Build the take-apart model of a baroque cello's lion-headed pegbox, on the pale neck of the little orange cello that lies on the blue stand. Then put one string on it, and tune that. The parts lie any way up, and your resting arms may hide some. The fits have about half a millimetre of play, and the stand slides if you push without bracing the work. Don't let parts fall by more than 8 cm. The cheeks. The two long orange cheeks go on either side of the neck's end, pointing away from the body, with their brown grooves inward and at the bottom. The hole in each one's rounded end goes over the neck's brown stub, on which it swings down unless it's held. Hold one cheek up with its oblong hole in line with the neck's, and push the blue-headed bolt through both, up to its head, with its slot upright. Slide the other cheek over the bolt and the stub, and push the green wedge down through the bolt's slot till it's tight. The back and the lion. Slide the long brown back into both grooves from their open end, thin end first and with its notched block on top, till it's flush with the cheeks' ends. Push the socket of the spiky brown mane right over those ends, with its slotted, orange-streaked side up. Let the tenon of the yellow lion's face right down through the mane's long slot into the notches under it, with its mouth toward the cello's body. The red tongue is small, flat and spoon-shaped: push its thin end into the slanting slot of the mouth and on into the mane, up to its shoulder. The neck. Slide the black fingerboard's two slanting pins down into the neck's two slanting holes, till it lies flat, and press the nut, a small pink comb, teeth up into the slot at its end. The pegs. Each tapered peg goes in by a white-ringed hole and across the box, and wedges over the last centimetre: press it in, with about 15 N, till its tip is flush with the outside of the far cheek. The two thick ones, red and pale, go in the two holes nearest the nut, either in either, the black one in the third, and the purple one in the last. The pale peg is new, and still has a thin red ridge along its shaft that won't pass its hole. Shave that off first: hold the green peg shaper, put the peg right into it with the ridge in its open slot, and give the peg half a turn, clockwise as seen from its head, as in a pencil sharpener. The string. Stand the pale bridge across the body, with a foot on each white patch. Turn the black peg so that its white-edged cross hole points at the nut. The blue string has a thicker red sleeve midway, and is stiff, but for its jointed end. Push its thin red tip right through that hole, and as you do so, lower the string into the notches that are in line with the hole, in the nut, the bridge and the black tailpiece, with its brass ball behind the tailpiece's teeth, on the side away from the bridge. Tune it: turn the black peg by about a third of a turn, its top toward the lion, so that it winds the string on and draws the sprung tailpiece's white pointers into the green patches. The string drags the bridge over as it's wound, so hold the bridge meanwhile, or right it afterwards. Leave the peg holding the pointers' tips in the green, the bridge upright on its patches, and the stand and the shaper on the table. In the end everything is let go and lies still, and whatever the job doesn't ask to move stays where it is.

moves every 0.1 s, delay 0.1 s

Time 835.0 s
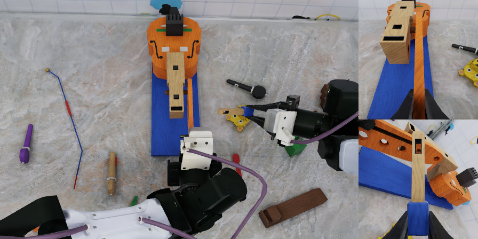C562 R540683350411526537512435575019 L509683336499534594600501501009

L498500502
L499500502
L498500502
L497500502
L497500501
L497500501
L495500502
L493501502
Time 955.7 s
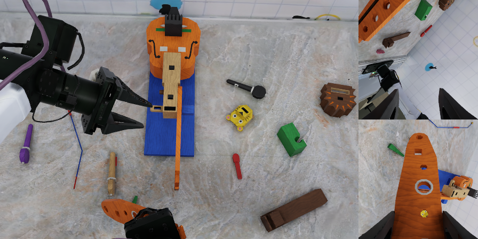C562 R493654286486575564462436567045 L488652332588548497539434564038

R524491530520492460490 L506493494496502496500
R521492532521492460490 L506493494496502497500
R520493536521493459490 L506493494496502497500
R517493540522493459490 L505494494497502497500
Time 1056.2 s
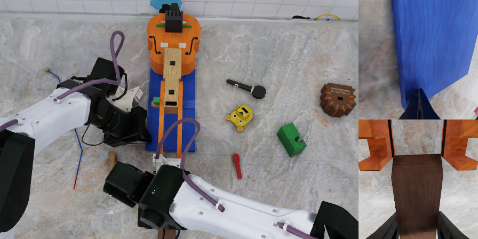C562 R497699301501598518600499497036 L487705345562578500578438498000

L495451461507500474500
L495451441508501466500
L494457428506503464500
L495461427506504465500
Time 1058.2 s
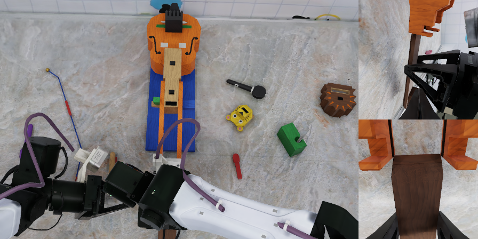C562 R497699301502598518600499497036 L480689304593536501536407493000

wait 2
R503501497499500498490
R507501493499501495490
R510500493498502490490
R512499493497503485490
R501500499498503487490
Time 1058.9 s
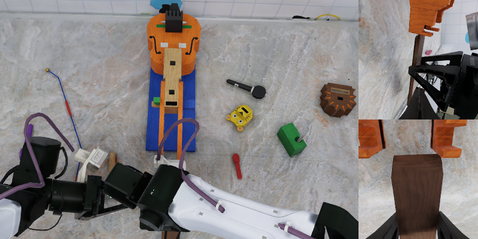C562 R499695300508598516600493496036 L480689304593536501536407493000

R494509502498502487490
R496517502498502489490
R499518502499502492490
R501516501500501495490
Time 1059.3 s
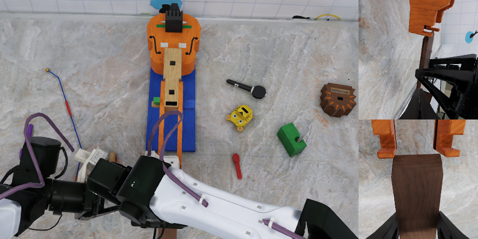C562 R497694300515598514599486496036 L480689304593536501536407493000

R500515501500501496490
R499515501500501497490
R499515501500501497490
R499514501500501497490
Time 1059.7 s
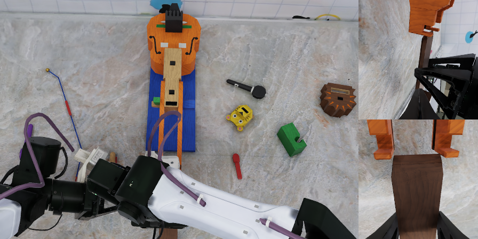C562 R498695300516598514599484495036 L480689304593536501536407493000

R499511501
R498505500
R497501500
R497500501
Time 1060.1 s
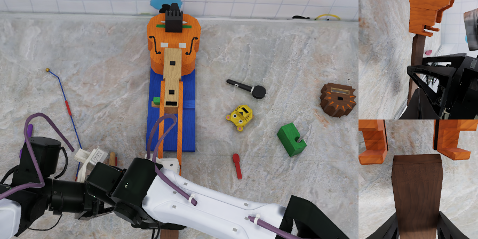C562 R498698300519597514598481495036 L480689304593536501536407493000

R497500501
R498500501
R498501501
R498500501
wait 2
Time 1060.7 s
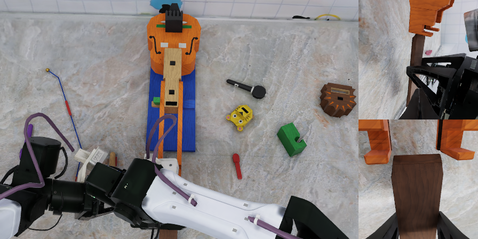C562 R498698300518597514598482495036 L480689304593536501536407493000

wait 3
R500501501500500501490
R499501503500500503490
R500501503500500503490
R501502501500500503490
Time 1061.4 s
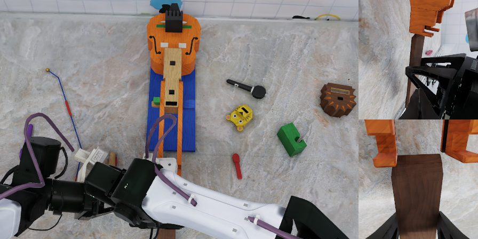C562 R497699301517597515599484495036 L480689304593536501536407493000

R502500500
R503498500
R502496501
R503495501
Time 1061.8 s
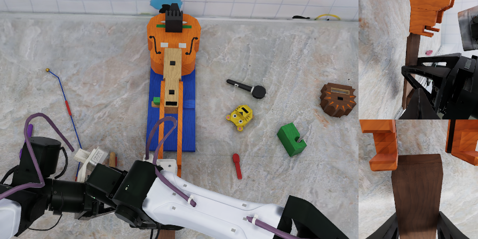C562 R497700301516597515599484495036 L480689304593536501536407493000

R503494501
R503494500
R504494500
R504494500
R503493501
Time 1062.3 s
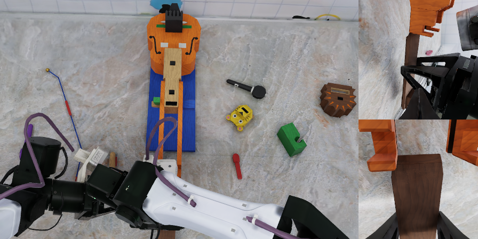C562 R497700301516597515599484495036 L480689304593536501536407493000

R501493502
R500495502
hold
hold
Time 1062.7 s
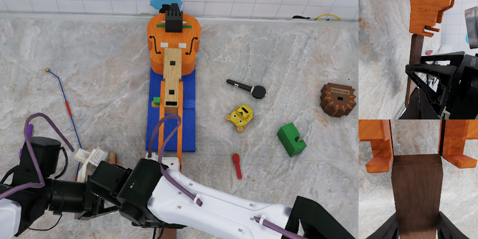C562 R497698301515598516599486495036 L480689304593536501536407493000

R500500501
R500499506
R500498510
R499498510
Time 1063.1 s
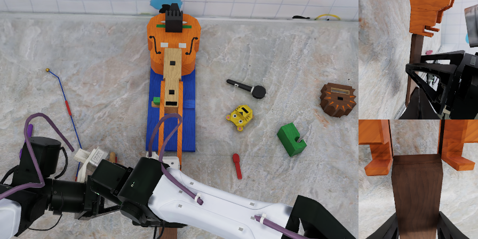C562 R497698302514598514599487496036 L480689304593536501536407493000

R499498509
R500500507
R500500507
R501500507
